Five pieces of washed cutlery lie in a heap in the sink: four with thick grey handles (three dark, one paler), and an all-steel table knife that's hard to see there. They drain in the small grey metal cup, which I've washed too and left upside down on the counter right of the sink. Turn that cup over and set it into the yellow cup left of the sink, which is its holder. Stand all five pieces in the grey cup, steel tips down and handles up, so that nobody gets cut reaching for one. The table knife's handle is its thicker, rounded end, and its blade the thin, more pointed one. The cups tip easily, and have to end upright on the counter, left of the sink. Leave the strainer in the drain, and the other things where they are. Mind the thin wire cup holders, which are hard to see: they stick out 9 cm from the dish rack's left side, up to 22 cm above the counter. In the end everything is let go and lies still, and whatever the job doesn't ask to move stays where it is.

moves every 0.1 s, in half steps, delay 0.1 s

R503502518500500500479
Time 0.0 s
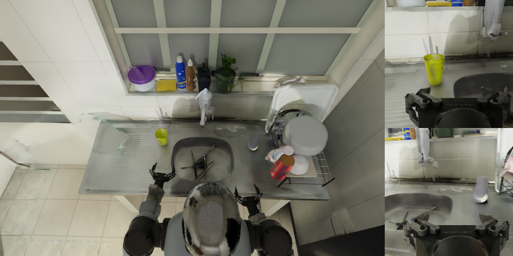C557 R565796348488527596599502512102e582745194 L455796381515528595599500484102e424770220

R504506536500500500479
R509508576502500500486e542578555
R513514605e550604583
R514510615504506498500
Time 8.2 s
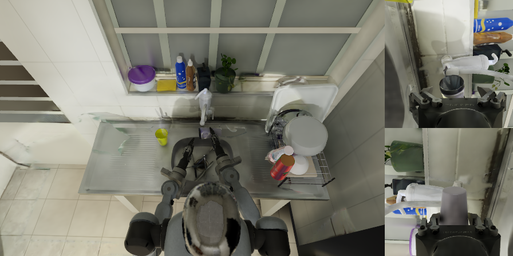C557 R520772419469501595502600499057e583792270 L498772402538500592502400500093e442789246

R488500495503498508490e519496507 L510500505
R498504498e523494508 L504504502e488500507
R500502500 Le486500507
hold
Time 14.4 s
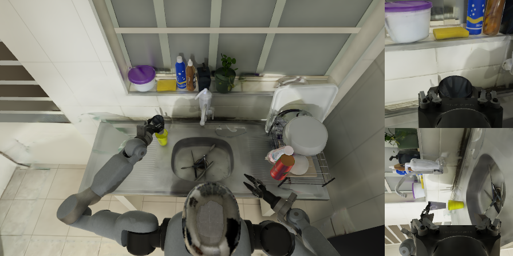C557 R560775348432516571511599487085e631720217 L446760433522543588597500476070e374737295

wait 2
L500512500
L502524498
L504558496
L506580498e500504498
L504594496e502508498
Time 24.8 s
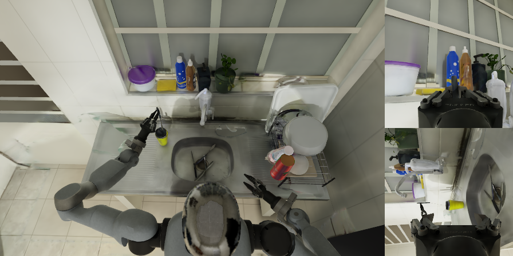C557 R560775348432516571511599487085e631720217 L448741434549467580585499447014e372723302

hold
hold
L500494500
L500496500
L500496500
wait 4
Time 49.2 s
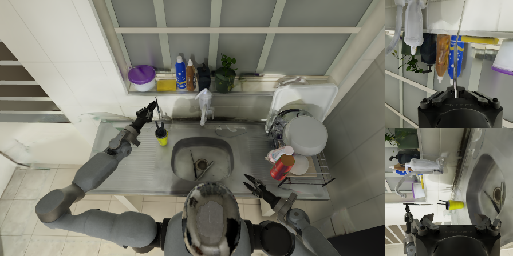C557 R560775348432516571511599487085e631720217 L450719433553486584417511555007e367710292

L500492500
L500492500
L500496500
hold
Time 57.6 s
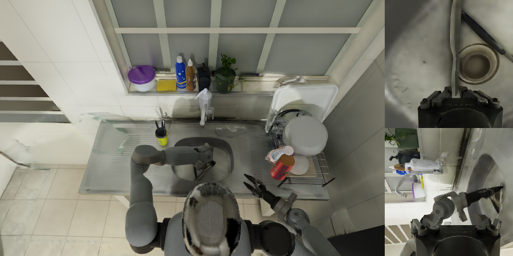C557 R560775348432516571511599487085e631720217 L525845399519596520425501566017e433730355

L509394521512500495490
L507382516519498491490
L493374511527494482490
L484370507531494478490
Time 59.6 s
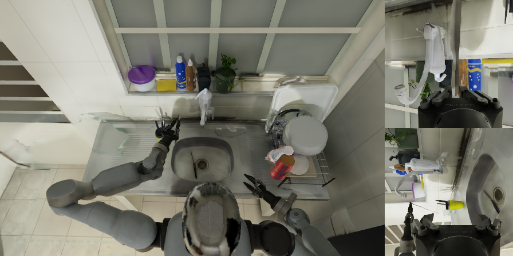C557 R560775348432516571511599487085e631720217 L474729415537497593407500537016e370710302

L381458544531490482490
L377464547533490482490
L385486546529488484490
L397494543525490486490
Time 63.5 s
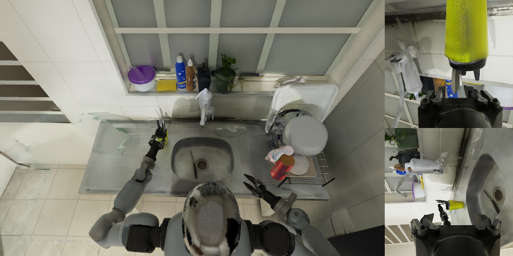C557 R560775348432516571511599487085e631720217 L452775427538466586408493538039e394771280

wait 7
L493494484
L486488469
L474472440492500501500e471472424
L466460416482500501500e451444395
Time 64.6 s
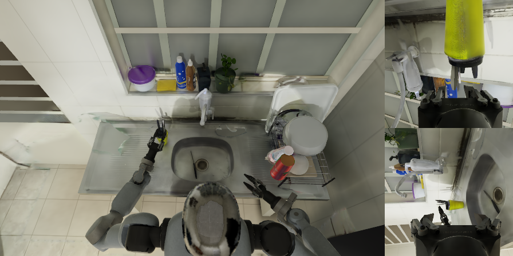C557 R560775348432516571511599487085e631720217 L448775421538471588408494538039e389765273

L485464401468500504500
L511474399456500505500
L558498414454502503493e450404447
L588522436454500503493e484460477
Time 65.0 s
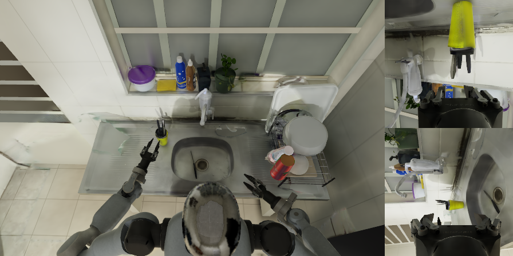C557 R560775348432516571511599487085e631720217 L447775402536501593407502536038e378749259

L591536452452496501494
L595536457452496501500
L594536461454494503500
L594536463456494503500
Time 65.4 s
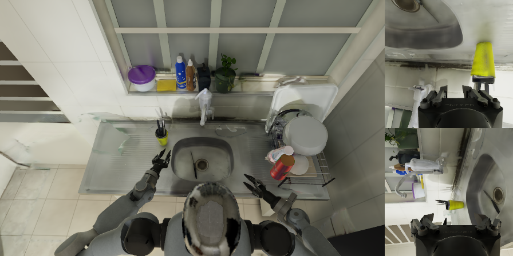C557 R560775348432516571511599487085e631720217 L464788393530538587405512527032e381753261

L590542468456492503500
L584548472454490503500
L579554479456488503500
L571562483456488507500e609580603
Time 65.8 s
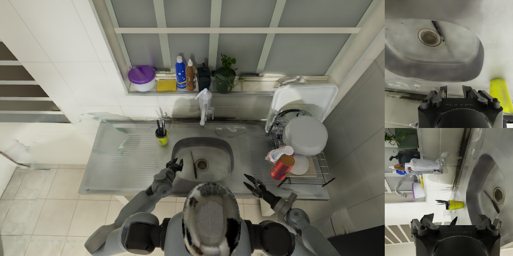C557 R560775348432516571511599487085e631720217 L480801385521568570402516514032e398774274

L563578484455486509500e596550612
L552580492457484511500
L547590491455484511500
L534592498455482515500e445322772
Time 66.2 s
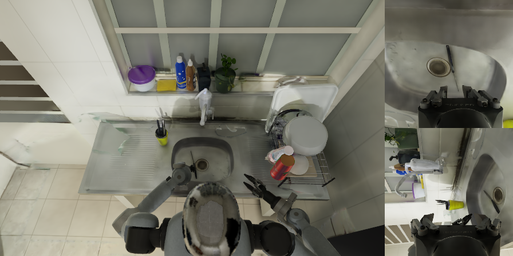C557 R560775348432516571511599487085e631720217 L496817379514589544401516500032e414777301

L500594506457480523500e494352711
L497590510461480523500e547414635
L501556514477488516500
L505532510487494509500
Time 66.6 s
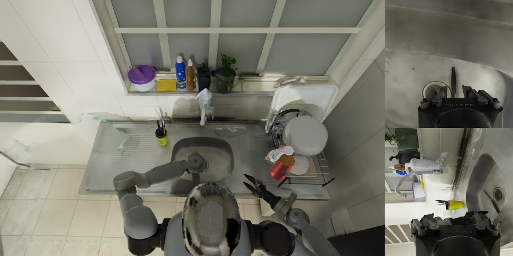C557 R560775348432516571511599487085e631720217 L499834378499598519401502487032e414758332

L500514504494496504500e513482521
L498502506e501482514
L498496506
L500496504
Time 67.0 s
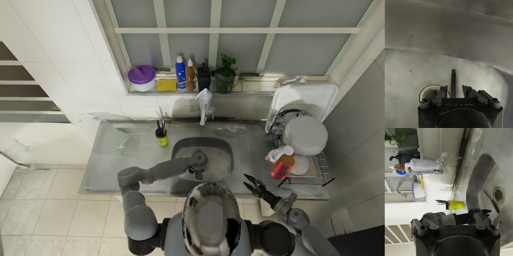C557 R560775348432516571511599487085e631720217 L499836378497599516401499485032e417756336

L500496504
L500496504
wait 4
L502516498
L502532496500502500500
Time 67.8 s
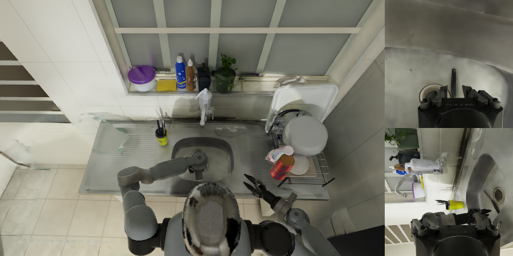C557 R560775348432516571511599487085e631720217 L499836379497598517401500485032e417756337

L502550496e501486512
L500556500e503480516
L495542508
L496532506
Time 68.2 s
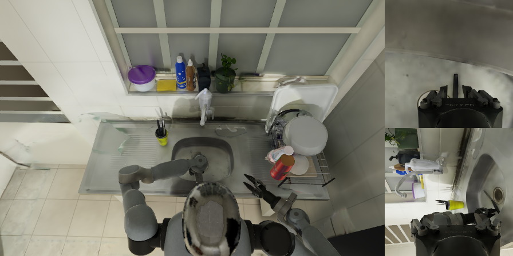C557 R560775348432516571511599487085e631720217 L499846379497599517401500486032e418754338

L498522502
L498518498e501480514
L500510498500502500468e499478516
L496508498500502500468
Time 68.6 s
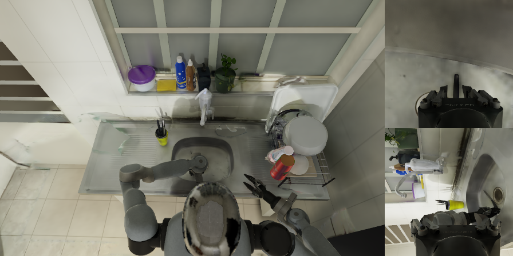C557 R560775348432516571511599487085e631720217 L499848380498598517401500486020e418753339

L498506496498502500480
L498504496498500500489
L498504496500500500489
L498504496500500500489
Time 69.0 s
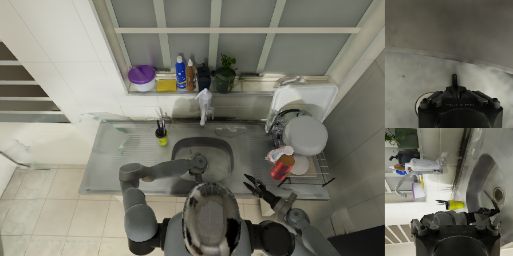C557 R560775348432516571511599487085e631720217 L499848380498598517401500486011e418752340

L498504496
L498504496
L498504496
L500504496
L500504496
L498504496
L498504496
L500504496
L500504496
L498504496
L498504496
L498504496
L498504496
L500492494
L499482492
L503452490
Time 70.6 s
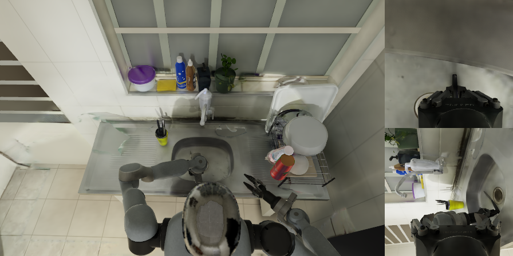C557 R560775348432516571511599487085e631720217 L498848378497599516401499486011e417750341

L509424491e492448527
L515392491e489428537
L511376487
L511370483502498494490
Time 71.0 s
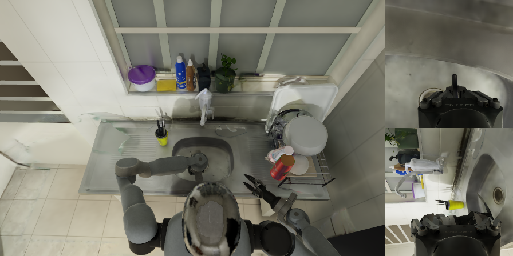C557 R560775348432516571511599487085e631720217 L498830375496599516401499486011e413741344

L511368485499492486490
L500376498496480472490e437426490
L492384507493470462490e416424472
L477388520494466464490
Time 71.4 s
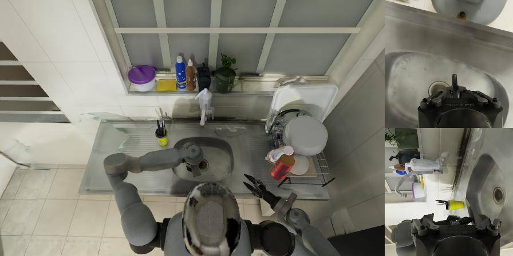C557 R560775348432516571511599487085e631720217 L498806372512599511406515470011e403730341

L479392517493468462490
L476392524495468460490
L472394524493468462490e425456427
L471396522491466463490e435458426
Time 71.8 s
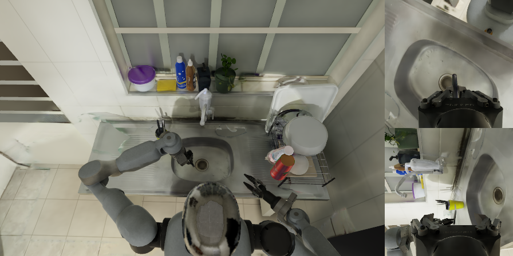C557 R560775348432516571511599487085e631720217 L492785375537593509423535447011e386723327

L470392526493466462490
L472394524493466462490
L472396524493466462490
L469398522493468462490
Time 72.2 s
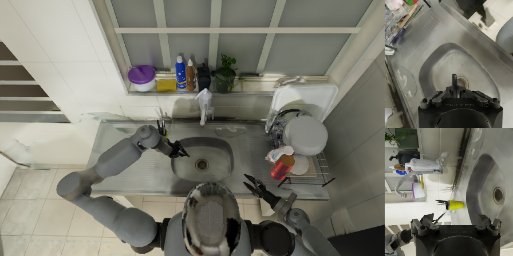C557 R560775348432516571511599487085e631720217 L487764379559580515452549427011e375717311

L466398524492466464490
L462402531492466464490
L460402537493466462490
L455410545491466463490
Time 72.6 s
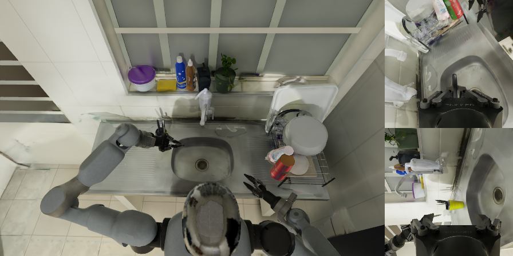C557 R560775348432516571511599487085e631720217 L480743384574563525486551415011e369713296

L451414551492466464490
L446424564492464464490
L443432570491466463490
L441446576489466463490
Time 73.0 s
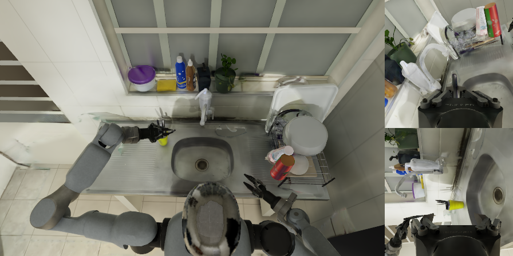C557 R560775348432516571511599487085e631720217 L470728396581543540521543412011e367710287

L439456580489464463490
L440470584490466465490
L440478586490466465490
L447484580492470466490
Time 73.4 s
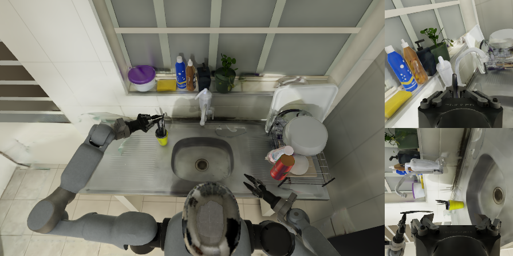C557 R560775348432516571511599487085e631720217 L457720414577525558553525419011e366709285

L455492569492474470490
L469494548495482480490
L482494529497490490490
L495492514500496494490
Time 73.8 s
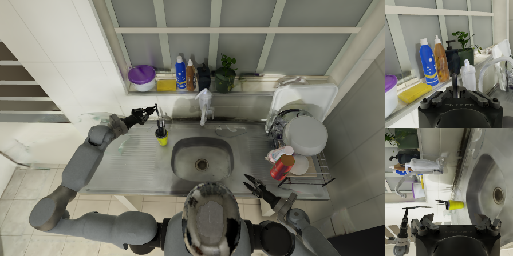C557 R560775348432516571511599487085e631720217 L450720424572517568567513427011e366710286

L500494504
L502494500
L502494502
L502494502
L502494500
L500494500
L500494500
L500496500
L500496500
L500496500
hold
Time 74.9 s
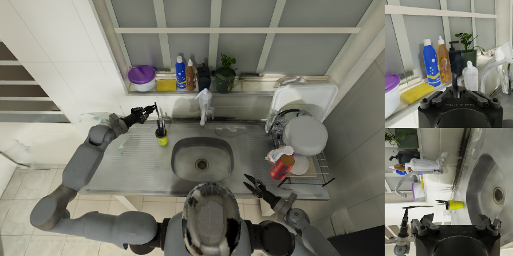C557 R560775348432516571511599487085e631720217 L450719425571516568567512427011e366710287

hold
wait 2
L492512503502496498490
L482524507502492496490
L472566504499482492490
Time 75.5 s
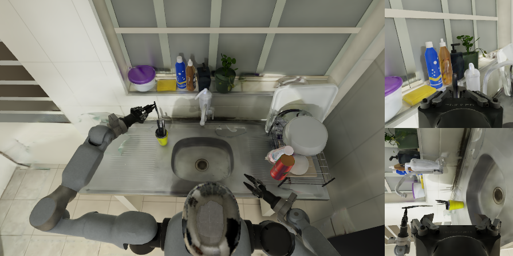C557 R560775348432516571511599487085e631720217 L448720426570513571570512429011e366710285

L464588502501476486490
L471612490497474484490
L477614486499472484490
L495614482497486492490
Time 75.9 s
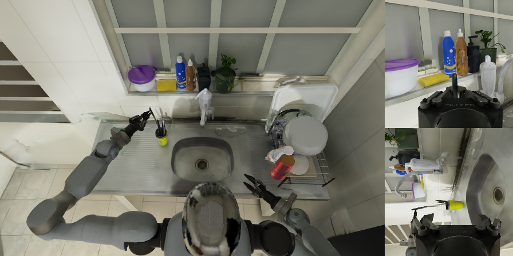C557 R560775348432516571511599487085e631720217 L439738426554503584584505446011e366709283

L505614488
L498602498
L494602498
L494586498
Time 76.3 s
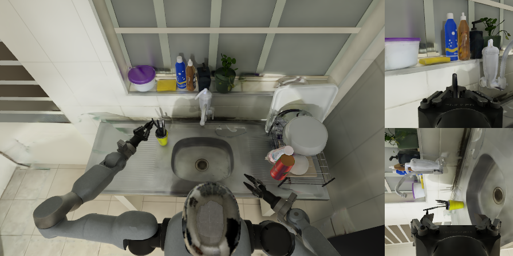C557 R560775348432516571511599487085e631720217 L441758425554504584584504446011e367712286

L496574500
L496560500
L496556498
L496540498e504524504
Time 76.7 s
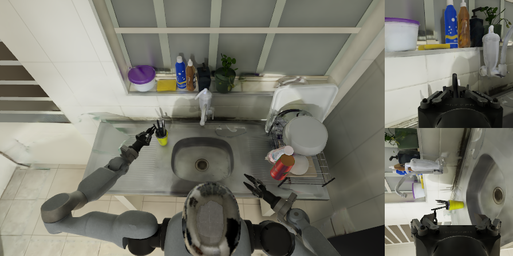C557 R560775348432516571511599487085e631720217 L440770425554504584584503446011e368717290

L498530498e502522500
L498514498500500500529
L500508498500500500529
L500506498500500500524
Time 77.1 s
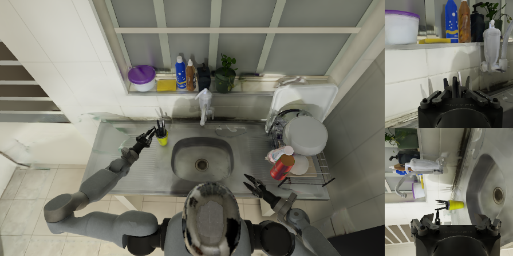C557 R560775348432516571511599487085e631720217 L440773425554504584584503446032e368720290

L502506498500500500508
L500506498
L502506498
hold
